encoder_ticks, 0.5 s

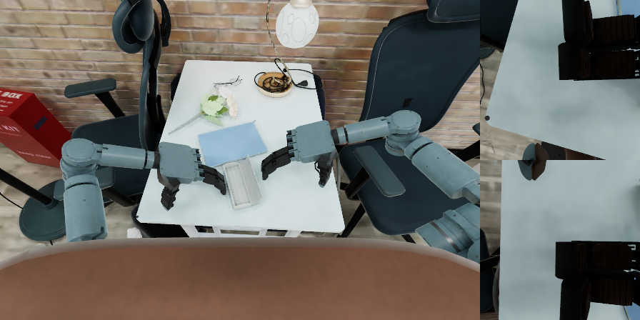R joints 145 -83 49 33 -74 71 -93, 405 -186 59, -15 -30 -94, -44 -83 34, 144, tips -79 -42 124, -124 -202 93, -100 -217 86, -14 -81 61, 5 -92 53. L joints -101 -105 -113 93 -42 -102 -90, 353 155 39, -20 40 -89, 54 -71 -44, 146, tips -82 47 121, -118 210 87, -92 222 83, -12 82 61, 8 92 53. Torso joints 82. Base. Head 0 56. Camera 61 -2 640, 57 0 -82, 0 -100 0
3694,1101,2605,2421,1202,2852,987,144,-79,-42,124,-124,-202,93,-100,-217,86,-14,-81,61,5,-92,53,902,849,761,3103,1569,893,1024,146,-82,47,121,-118,210,87,-92,222,83,-12,82,61,8,92,53,82,0,0,2048,2048,2684

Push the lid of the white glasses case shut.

3683,1077,2592,2456,1186,2812,1028,145,-79,-43,124,-124,-202,94,-101,-217,86,-14,-81,62,5,-92,53,985,826,705,3068,1457,957,1116,147,-82,47,121,-118,209,88,-92,221,83,-12,82,61,8,92,53,82,0,0,2048,2048,2682
